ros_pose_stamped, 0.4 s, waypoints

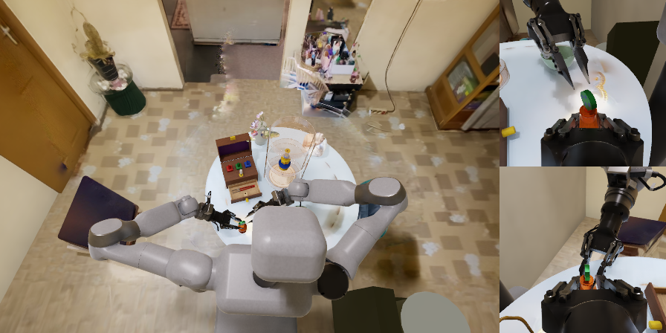R 276 66 125, -30 74 -60, 92 38 0, 26. L 265 90 65, -10 -83 -54, -99 12 -1, 27. Camera -93 43 1331, 48 2 -88, 5 -100 0
right_pose: {position: {x: 0.2758, y: 0.0664, z: 0.1250}, orientation: {x: -0.496, y: -0.745, z: -0.248, w: 0.370}}
right_gripper: {position: 0.0258}
left_pose: {position: {x: 0.2646, y: 0.0901, z: 0.0653}, orientation: {x: 0.581, y: -0.659, z: 0.319, w: 0.356}}
left_gripper: {position: 0.0273}

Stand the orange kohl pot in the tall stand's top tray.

right_pose: {position: {x: 0.2760, y: 0.0662, z: 0.1249}, orientation: {x: -0.496, y: -0.745, z: -0.249, w: 0.370}}
right_gripper: {position: 0.0264}
left_pose: {position: {x: 0.2677, y: 0.0968, z: 0.1095}, orientation: {x: 0.590, y: -0.657, z: 0.300, w: 0.360}}
left_gripper: {position: 0.0000}
